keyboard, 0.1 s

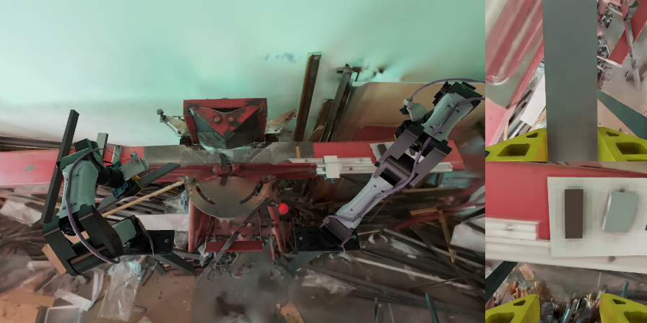R 533 760 482, -3 99 16, 99 1 13, 36. L -373 820 353, 33 92 21, 53 1 -85, 27. Camera 919, -2 88 47, 100 2 0

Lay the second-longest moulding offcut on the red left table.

L> a16 w3 q3 x27
